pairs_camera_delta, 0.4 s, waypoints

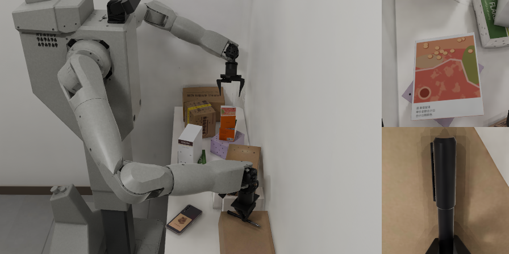R 203 345 1725, 2 84 54, 56 -46 69, 10. L 190 -161 2227, -7 99 -10, -99 -6 9, 89. Camera 1421, 0 -83 -56

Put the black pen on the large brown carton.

R: position x=-1 y=+3 z=+4 rotation rx=+0.3 ry=+0.0 rz=-0.2 grip=+22 | L: position x=+0 y=+0 z=+0 grip=+1
